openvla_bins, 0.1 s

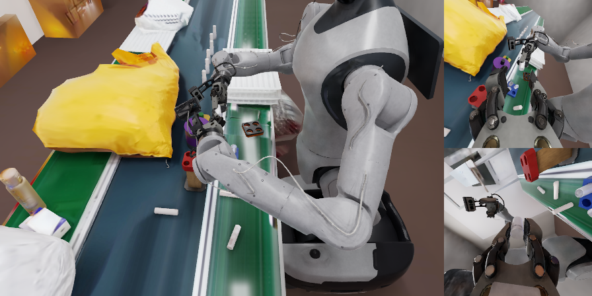R -20 -146 1074, -13 85 -51, 39 51 76, 25. L -46 -99 902, -13 -56 82, 87 -47 -18, 41. Camera 919, 0 -69 -73

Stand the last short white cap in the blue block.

122 130 110 106 135 127 0 128 128 128 128 128 128 88
